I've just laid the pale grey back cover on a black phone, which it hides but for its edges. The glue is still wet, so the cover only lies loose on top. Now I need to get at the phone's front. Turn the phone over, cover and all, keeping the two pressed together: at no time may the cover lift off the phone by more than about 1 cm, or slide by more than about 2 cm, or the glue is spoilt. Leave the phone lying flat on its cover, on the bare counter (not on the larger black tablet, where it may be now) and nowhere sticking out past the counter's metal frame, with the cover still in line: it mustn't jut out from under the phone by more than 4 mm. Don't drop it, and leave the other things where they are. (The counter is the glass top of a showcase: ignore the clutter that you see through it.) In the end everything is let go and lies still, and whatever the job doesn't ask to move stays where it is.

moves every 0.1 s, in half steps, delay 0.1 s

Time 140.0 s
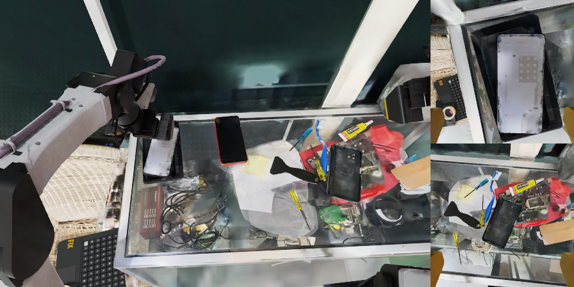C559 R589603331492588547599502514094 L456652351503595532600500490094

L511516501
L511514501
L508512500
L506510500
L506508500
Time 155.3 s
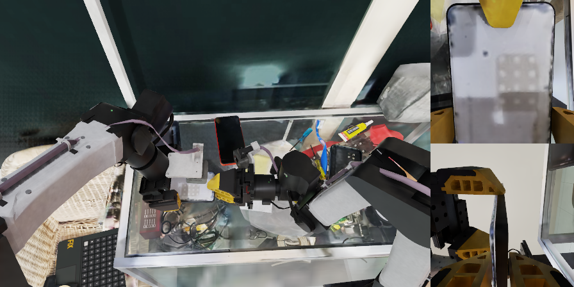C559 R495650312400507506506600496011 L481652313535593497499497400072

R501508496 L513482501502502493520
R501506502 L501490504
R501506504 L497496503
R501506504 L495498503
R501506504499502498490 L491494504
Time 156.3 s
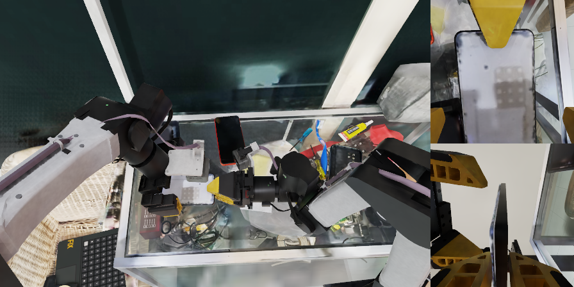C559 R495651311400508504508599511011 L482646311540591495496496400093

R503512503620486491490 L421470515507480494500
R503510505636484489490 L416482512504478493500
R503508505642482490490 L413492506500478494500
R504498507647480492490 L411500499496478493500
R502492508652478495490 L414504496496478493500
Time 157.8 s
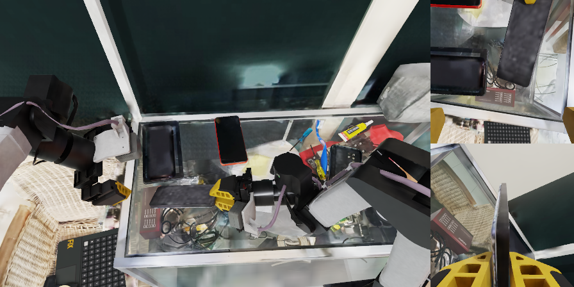C559 R497660312403523502480412544011 L456635315552585512521501402093

R504534507575486493490 L481518492495496503500
R503524505547492496490 L483518492493496504500
R503520503524494498490 L483518492493496504500
R503514503510498499490 L483518492493494504500
R503512503 L484518494495494503500
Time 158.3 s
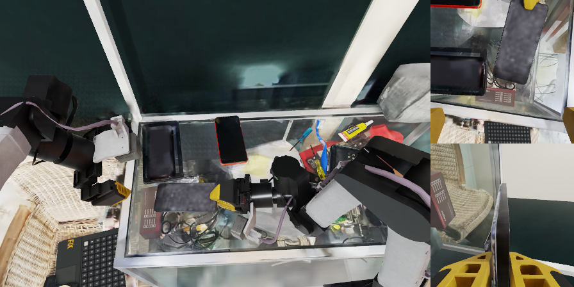C559 R497664313403525504475403503011 L456635315552585512521501402093

R503510503 L484518494495494503500
R502510501 L483518492493494504500
R503508503494500500490 L483518490493494504500
R503508503494500500490 L483518490493494504500
R502508501494500500490 L483518492493494504500
R502508501494502500490 L483518492493494504500
R502508501494502500490 L483518492493494504500
R503508503494502500490 L483518492493494504500
R502508501494500500490 L483518492493494504500
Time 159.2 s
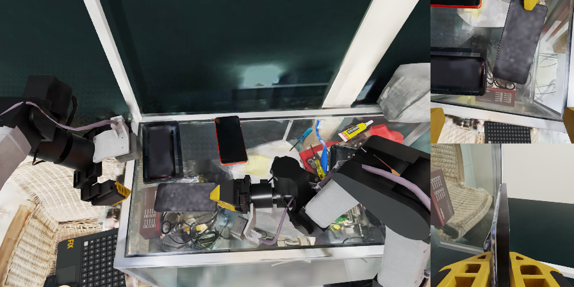C559 R497665313403525504475403500011 L455635315552585512521501402093

R502508501494500500490 L486516493495496503500
R502508501494500500490 L488512495497498503500
R502508501494500500490 L491508498
R502508501494500500490 L493506498
R502506501494500500490 L493506498
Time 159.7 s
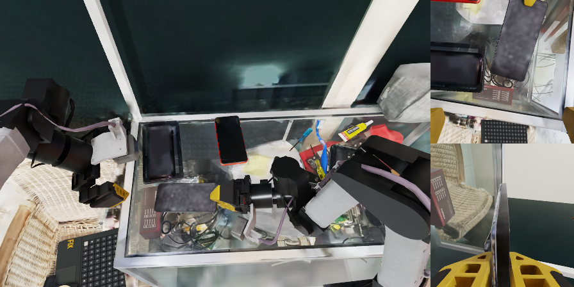C559 R497665313403525504475403501011 L454637314552585511523499403093

L496506499
L496506499
L495506497
L495506497
L495506497
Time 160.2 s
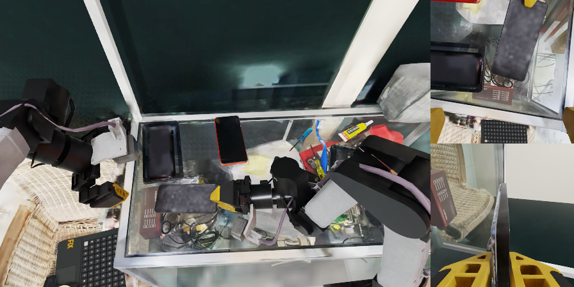C559 R497666312403526504474403502011 L454637314552585511523499403093

L496506499
L494506500
L496504499
L496504499
L496504499
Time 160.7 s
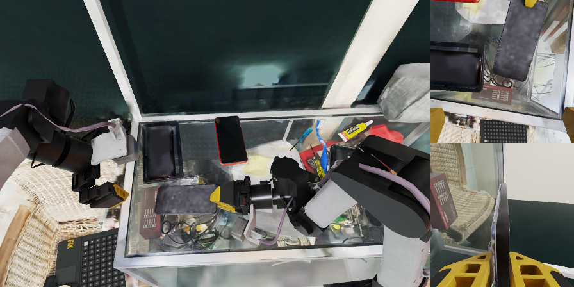C559 R497666312403526503474403503011 L454637314552585511523499403093

R499504504498502501490 L496504499
R499508502496502501490 L496504499
R499512502 L496504499
R499514504 L496504499
R499510504 L498502501
R499508504
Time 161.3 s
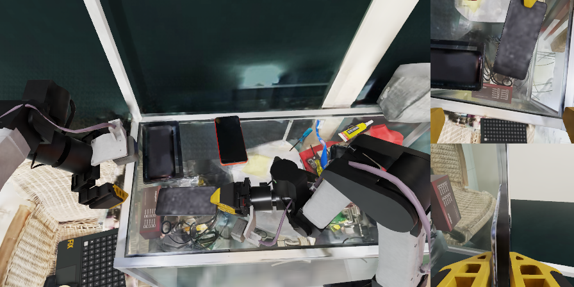C559 R497669312403526502474403505011 L454637314551586511523499403093

R499510504
R499512504
R499516504
R499520504
R501520504
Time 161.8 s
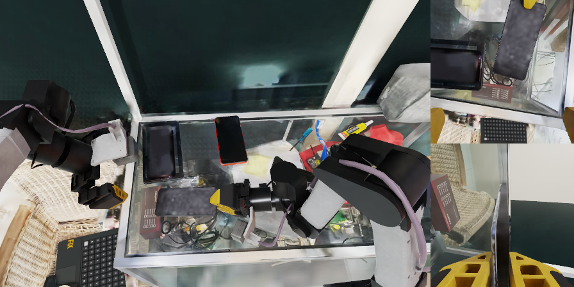C559 R497670312403524502476403504011 L454637314550586511523499403093

R501524504495504495490
R503528503495504495490
R503528503495504495490
R505534503494504493490
R505538503494504493490
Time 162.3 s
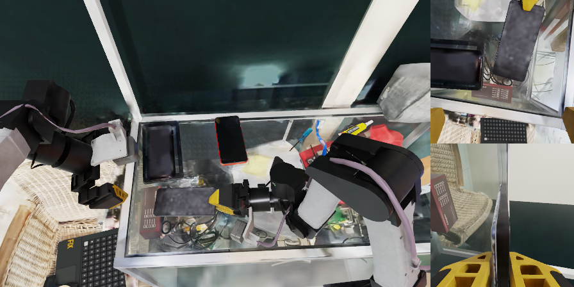C559 R496670312402522502478402502011 L454637314550586511523499403093

R507538502494504491490
R500500500500500500490
hold
hold
hold
R500502500498502494533
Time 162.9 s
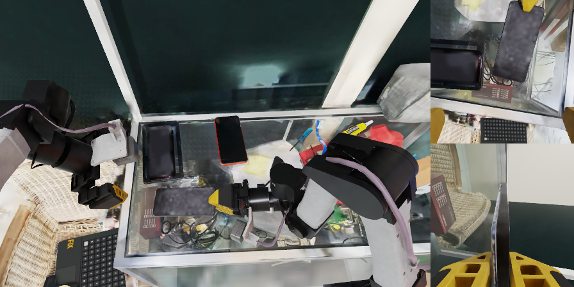C559 R496670312402521501479402502011 L454637314550586511523499403093

R498500501499506488533
R496498501498510476522
R499510504498520461500
R499510504501522456500
R498508509505524455500
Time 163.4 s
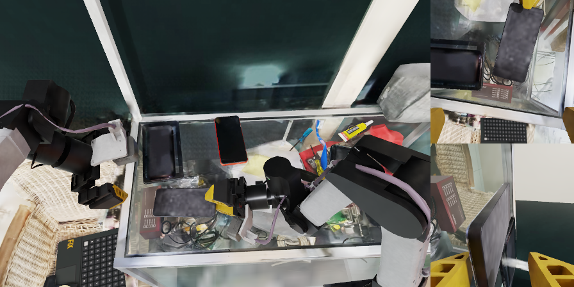C559 R495669312406534502467406508042 L454637314550586511523499403093

R499510513507524457500
R500510516508524459500
R503508518508522461500
R505508519506522461500
R511506520507520463500
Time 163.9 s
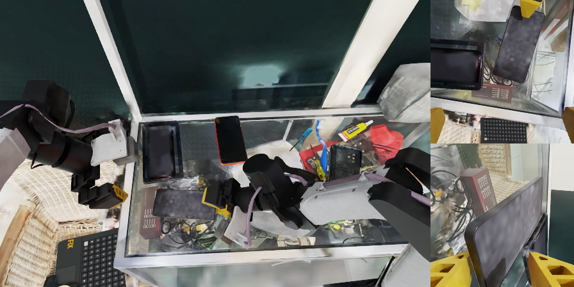C559 R495673311421561509441421517043 L454637314550586511523499403093

R517504518506520467500
R525498518508516475500
R531492515508514483500
R535464514508510490500
R536440511507508494500
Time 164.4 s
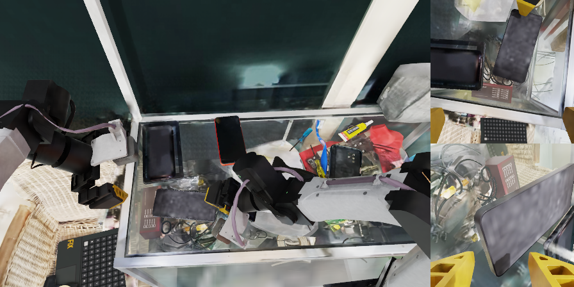C559 R500675312435575513429434523043 L454637314550586511523499403093

R534408512508504500500
R534390518511504501500
R524396521513500503500
R513408519514498507500
R508444514512498505500
